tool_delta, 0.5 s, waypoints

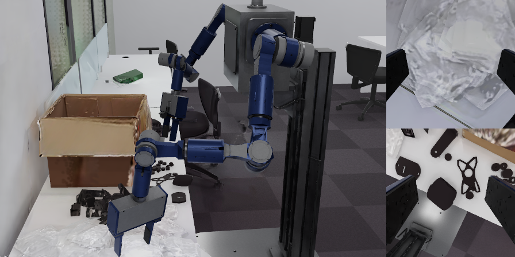R -99 665 1728, -16 96 -21, -46 12 88, 65. L -169 740 1082, -17 96 21, 78 1 62, 86. Base. Camera 867, 0 34 94, 100 0 0

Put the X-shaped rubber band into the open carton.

R458544613491500481501 L500500500 B500500500
